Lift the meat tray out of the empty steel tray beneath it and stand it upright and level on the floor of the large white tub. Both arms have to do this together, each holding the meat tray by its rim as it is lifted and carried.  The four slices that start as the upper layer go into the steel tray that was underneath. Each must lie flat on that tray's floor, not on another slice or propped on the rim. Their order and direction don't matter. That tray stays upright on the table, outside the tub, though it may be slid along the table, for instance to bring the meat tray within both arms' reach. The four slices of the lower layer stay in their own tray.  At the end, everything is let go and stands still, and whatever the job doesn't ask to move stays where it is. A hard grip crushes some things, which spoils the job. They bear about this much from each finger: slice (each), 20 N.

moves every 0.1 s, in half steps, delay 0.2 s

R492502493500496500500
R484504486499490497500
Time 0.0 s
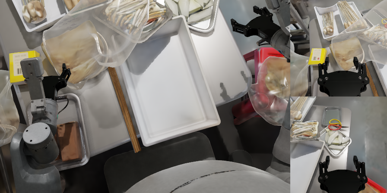C580 R570716347460560569586500551070e588711231 L431716310487557581599502514070e441708183

R465512467497478495500
R452516454496468494500
R431524435494456492491e571480482
R416526422495446490491e586472489
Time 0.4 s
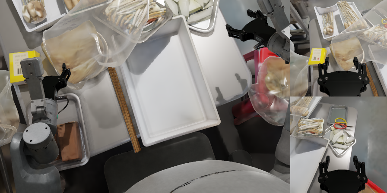C580 R565717343453562563580499560070e592710229 L431716310487557581599502514070e441708183

R412536410492440485490
R407534406492438485494
R403532406494436487492
R401528410494436487494e556464559
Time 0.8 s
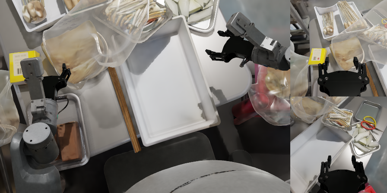C580 R549722329439567542555497584060e604706228 L431716310487557581599502514070e441708183

R403528411496440488492e547462573
R409532413496442486494
R403530411497450489492
R400524414499456489494
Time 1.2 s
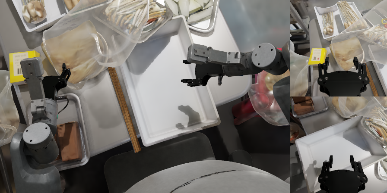C580 R526729306434575505507499600049e613700240 L431716310487557581599502514070e441708183

R396524408499460491492e466494569
R396524413499466491494e460494569
R404528415501470490492
R396524413503472492495
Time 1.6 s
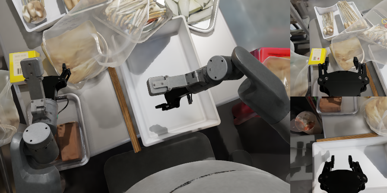C580 R506735287441579484476502597040e606700252 L431716310487557581599502514070e441708183

R396522408502474494492
R396522406500474494495e413498547
R398526409501476492492e404492548
R401528418505476491495
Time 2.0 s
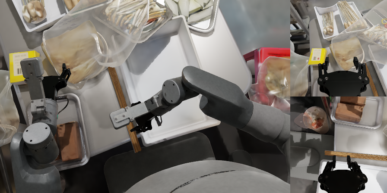C580 R485741269450583474458503591031e591702260 L431716310487557581599502514070e441708183

R395532417502482494493
R392536418501488496500
R404538428e403496482
R413538439498500499500e417494479
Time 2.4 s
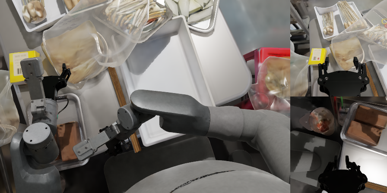C580 R464748252459586469446505584023e570701264 L431716310487557581599502514070e441708183

R442530466
R465518473
R484510486
R496504492
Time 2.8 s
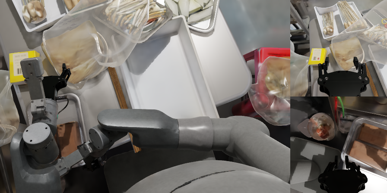C580 R449755242460586468445505584021e555701260 L431716310487557581599502514070e441708183

hold
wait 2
R500520500500502500500
R500538500
R503548497
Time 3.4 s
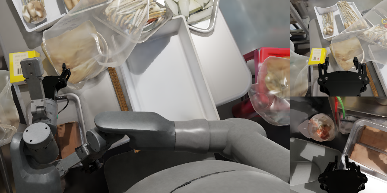C580 R448757241460586468445505584021e554701258 L431716310487557581599502514070e441708183

R501546496500502500500
R501530498
R501514496
R499506502499500497479
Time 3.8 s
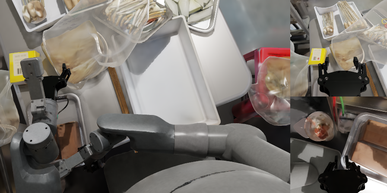C580 R448765241459586469446505584021e554702256 L431716310487557581599502514070e441708183

R498504506499500497479e495490515
R499502504500502500486e497492516
R502502507503500499486
R503502505501500498486
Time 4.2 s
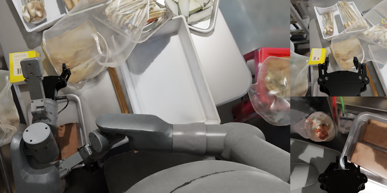C580 R447766240459586468447505584015e553702256 L431716310487557581599502514070e441708183

R503502505
R503502505
R501502504
R501502504
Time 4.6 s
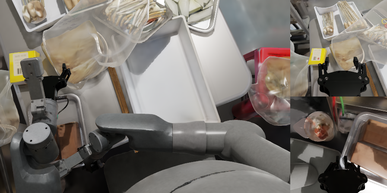C580 R447766241459586469446505584015e553701257 L431716310487557581599502514070e441708183

R501502503
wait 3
R510502501 L498510493497500501500
R519502500500498500490 L494520487495502503500
R539502496500492500490 L487546470488504504490
R556500491500488500490 L479566455483504507490
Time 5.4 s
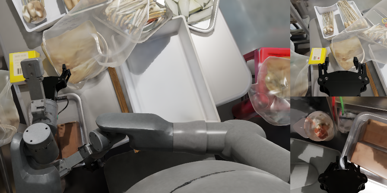C580 R448766241459586469447505584015e554702258 L431718309487558581599503514070e440707182

R571500501500482500490 L472590438478506509483e451462446
R578500511500478500490 L469604429473508512488e442454445
R581502523500476500490 L465614421468510515482
R579502528500474500490 L471610423471510511487
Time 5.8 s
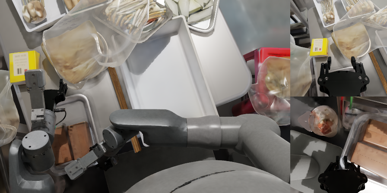C580 R460766242462586465439505579014e563702262 L427731300487567574599509509054e434702175

R569502527500478500490 L472596432475508511485
R559502524501482498490 L477582442478506508491
R540502513501488498490e524478529 L485554461485504506493
R525502508502492501490e516480527 L492534474491502503500
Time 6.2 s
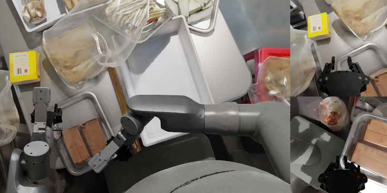C580 R474766247468586459427505568014e574698269 L421752286485578561598519500034e427695168

R515502505 L497516489
R508502503 L499508496e489492501
Le491494501
hold
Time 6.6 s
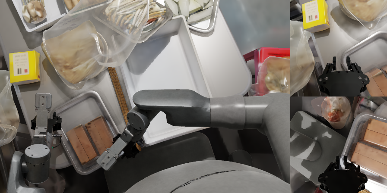C580 R479766249470586458424505565014e577696273 L419758282484581556598520498030e425693167

hold
hold
hold
hold
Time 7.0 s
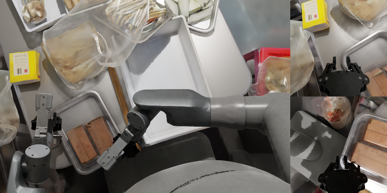C580 R479766249470586458424505564014e577696273 L419758282484581556598521498030e424692167

R501500498 L499516504
R500500500 L496532505500502500500
L497540503
L497540501
Re498490512 L502526501
Re497488514 L502514501
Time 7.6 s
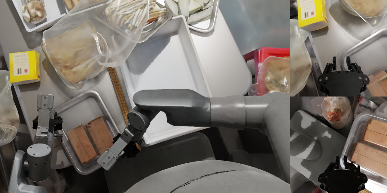C580 R479766249470586458423505564014e577695273 L418763283485581557598521497030e424693168

L499504502500500500471
L500502500500500500471
L500500500500500500484
L498500499500500500486
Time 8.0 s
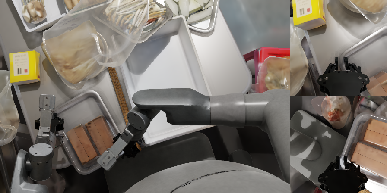C580 R479766249470586458423505564014e577694274 L419767283485581556598520497017e424694169

L498500499500500500486
L498500499500500500486
hold
hold
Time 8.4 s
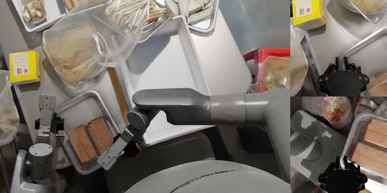C580 R479766249471586458423505564014e576694275 L419767283485581556598520497016e424694169

R501488498 L500490500
R501478498 L501478498
R507450498 L506452500
R511428497 L512432502
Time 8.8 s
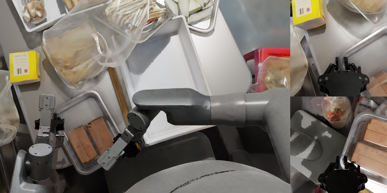C580 R479766249471586459424505564014e577694275 L419767282486582556598520497016e424694169

R534416505 L537418510
R556410510 L558412517
R578432520499504502490e585452524 L584432532504504501490
R587454525499506502490e597450513 L599452546506506502490e532542551
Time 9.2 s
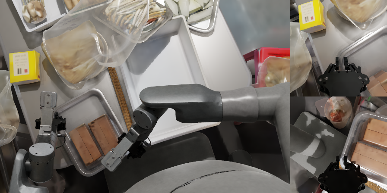C580 R484755249471586459424506565014e582691278 L423756282485582555598520496016e425693167

R599478527502506501490 L612474550504508499490e537544561
R599488527501508503490 L617484554504510499490
R602492523499508502490 L621490555503512499490
R602492523499510502490 L619492554502512501490e507520593
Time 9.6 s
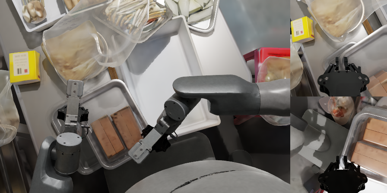C580 R502746254470586460426506568014e601682280 L442747288486582556598521493015e432701176

R596494530499512502490 L616490562504514501490
R592496535500512500490 L616492568504514499490
R583500542500514500490 L613496580503516499490
R577502549499516502490 L609498589502518501490e530496620
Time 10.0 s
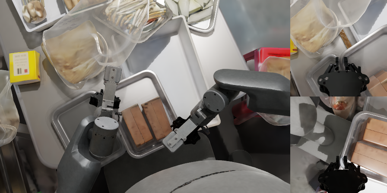C580 R526746260466586462433506574014e623671271 L469747300491582557597521485015e436707195

R558502549501514503490 L590496585502516501490e515484613
R542502546502514501490 L573492579504516501490
R523500531501508503490 L549494556504510501490
R513498519501504503490 L532492536504506499490
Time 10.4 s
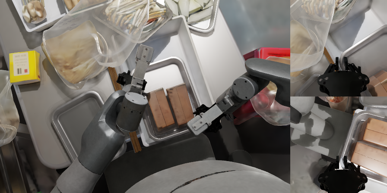C580 R541747270462586466441506581013e634662264 L489749315498582557595520474015e442707215

R502496507 L515494518e491486528
R496494501 L506492508e487488519
R492492497 L501492504
R492492497 L501494504
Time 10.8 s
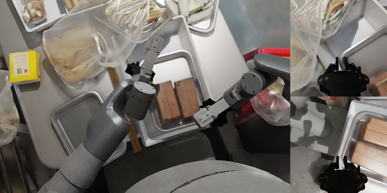C580 R544748274462587468444506583013e635660262 L494749321501582558594520471015e443704223

R492494497 L501494504
R492494497 L501494503
R492494497 L501496503
R494496498
R496496499
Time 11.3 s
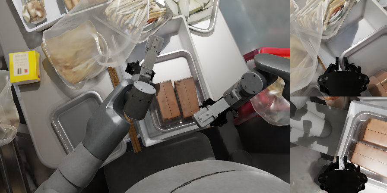C580 R544748274461586468444505583013e635660262 L494749321501581558593520471015e442704224

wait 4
R499510502 L501510503
R499520504 L501520504
R496544511 L496544507
R494562517 L492562512e482482522
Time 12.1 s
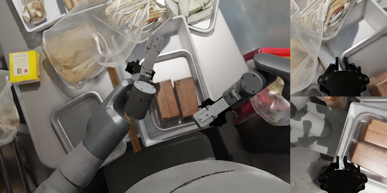C580 R543748274461586468444505583013e635661262 L494749322500581559594521471015e442703224

R489568520 L487566515e483480526
R486564523 L483562520
R489548520 L487548515
R494536513 L491534509
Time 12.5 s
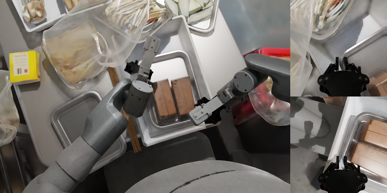C580 R541760277460586467443505582013e631667265 L492761325501581559594520471015e439701228

R499522510 L496520507
R500514506 L497512501
R503508505501500498514 L503506499497500501514
R503506503501500498508 L505506497497500501507
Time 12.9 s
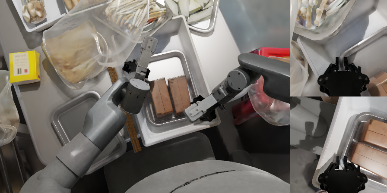C580 R540765279460586467444505582013e627671267 L491767328501581559593521471015e439700230

R505504504501500498505 L505504497498500499505
R506504502 L497506497
R506506502 L495506496
R506504502 L495506496
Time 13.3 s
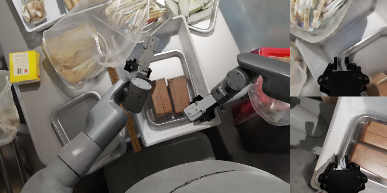C580 R539766279460586467443505582021e627672267 L492767328501581559593520471022e440700230

R504502501 L495506496
L495506496
L497504497
hold
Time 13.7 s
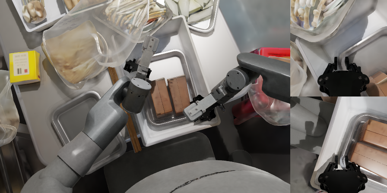C580 R539766280461586468443505582020e627672267 L492767328501581559593520471022e440700230

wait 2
R500484500 L501486496
R500468500 L504472495
R497442503501504503500 L515440482
R496426505501508503500 L522420465
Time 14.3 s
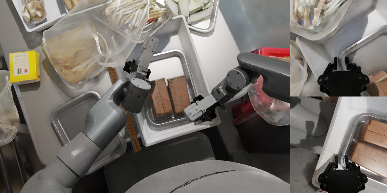C580 R540764279461586467443506582020e627670267 L491766327500582558593520471022e440700229

R485448514502522501505 L524412453503496497500
R472474520503538503505 L516416444503492497500
R460492520505556504511 L489438431504478493500e503524440
R457502522503570503509 L462454424506466487500e494524422
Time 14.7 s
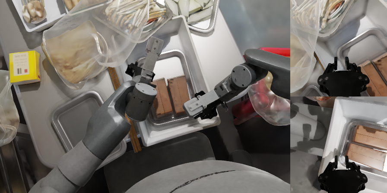C580 R538754281458586471451505587022e631666265 L494752321499581558594521472022e440702225

R452504518503574505514 L421458421510456489500
R449506519503574505510e490564454 L404454420513448487500
R449504513501574504512e475590441 L389450440515448488500
R451504507496578505508 L382446461516450489500
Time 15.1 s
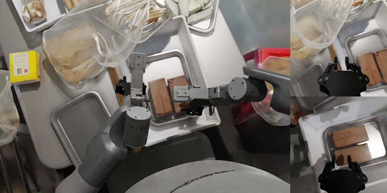C580 R528753289448585504506499600038e631672259 L482738305487577562599515501022e441708208

R454504504496578505509 L375442475516452491500e549510428
R457504503497576503506 L377440482518454491500e548508451
R457504503496576505509 L375440494515462492511
R456504504496578505506 L376442505513470494511
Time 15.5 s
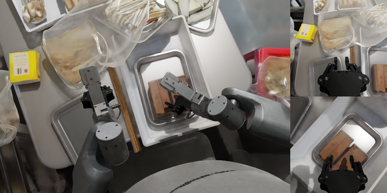C580 R520754295459584534560497580050e620692244 L457726298469570564593507537022e448711191

R461506502494570504507 L368436522511480499524
R464504501496558507500 L371432533508488501519e493502552
R478504503497540503500 L379436535508492503526e485498558
R485504499497524501500 L396444535506494502517
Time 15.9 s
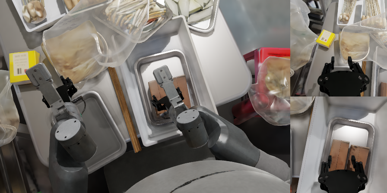C580 R514754297478584550590498543058e596709224 L435716299462568563585500552038e449711191

R494502500499512502500 L422460525503496503515
L450470517504498501507e448482516
Re492500487 L478486508e460486501
Re491500489 L483490501
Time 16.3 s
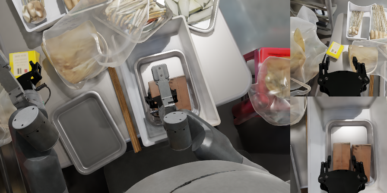C580 R510755298487584553597500524061e584711219 L414706306459565564584499555067e445710201

L497496501
L499496502
hold
hold
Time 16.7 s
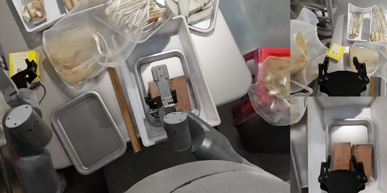C580 R510755297487584552597500524061e583711218 L412705306459565564584500555069e440708201

hold
hold
hold
R499504496
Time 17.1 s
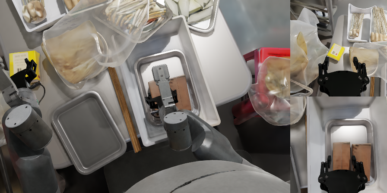C580 R511755298487584552597500523061e583711217 L412704306458565564584500555069e440708201

R499510491
R498522493
R499532496
R501534498
R502534501
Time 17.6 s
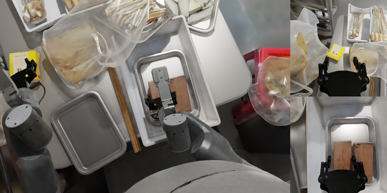C580 R510758297487584552597501523061e584711217 L412704306458565564584500555069e440708202

R502524501e499500496
R501514503e496500494
R501508498498500499494
R504504499500500500494
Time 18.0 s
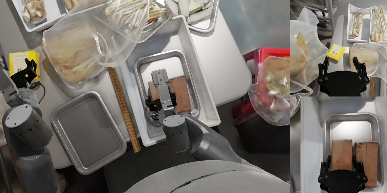C580 R510763297487584553597500524061e585711217 L412704306458565564584500555069e440708202

R504502501500500500488
R502502501500500500488
R500500500500498500488
R500500500500498500492
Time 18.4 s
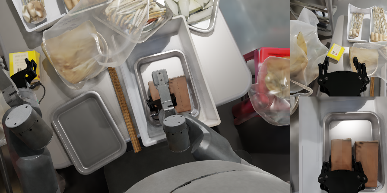C580 R511764297487584552597500524051e585711217 L412704306458565564584500555069e440708202

R502500501500500500495
hold
hold
R500484500
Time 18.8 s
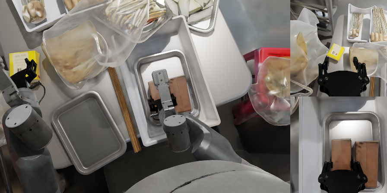C580 R511764297487584552597500524045e585711217 L412704306458565564584500555069e440708202

R499468502500500500506
R492442504502488501500
R486426504500478500500
R474426502502462501500
R460432495503450503500
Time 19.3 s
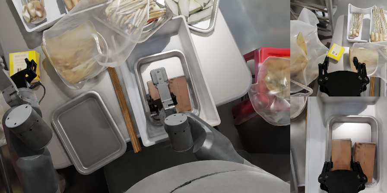C580 R510757296484585550595500531045e585711218 L412704306458565564584500555069e440708202

R441460474504438501500
R425484458504430501500
R422496451503426499500
R421496453505424497500e528454669
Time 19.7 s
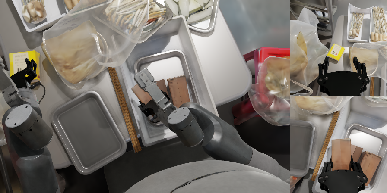C580 R501747292467585542580501560045e589711226 L412704306458565564584500555069e440708202

R418496454506422500500e506432683
R422500461509422499500
R422510455507422498500
R418520448506422500500
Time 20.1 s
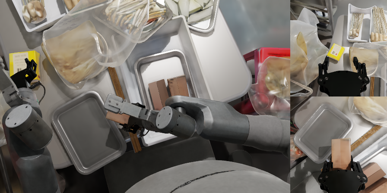C580 R483747278449584516534503594045e595702257 L412704306458565564584500555069e440708202

R424524449506428500500
R432526450506432500500
R442526460506448500500
R451528469504462499500
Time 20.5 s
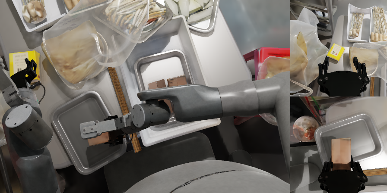C580 R466752263448584483473502596045e578685283 L412704306458565564584500555069e440708202

R465528480502480501500
R473528491502494501500
R487516494
R494504492
